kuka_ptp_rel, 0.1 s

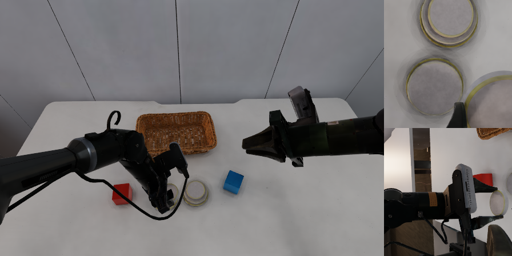R joints 8 66 -52 57 60 -3, 249 -116 332, 30 79 -53, -6 -54 -84, 14. L joints -35 98 -59 -19 48 47, 240 74 140, -5 -27 -96, -93 -33 15, 59. Camera 5 16 688, 64 -3 -77, -5 -100 0

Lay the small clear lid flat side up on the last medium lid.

R: PTP_REL {A1 -0.04, A2 0.17, A3 -0.13, A4 -0.02, A5 0.11, A6 -0.14}
R: GRIP(14.5)
L: PTP_REL {A1 -0.37, A2 1.06, A3 -0.30, A4 2.28, A5 -0.11, A6 -1.48}
L: GRIP(48.3)
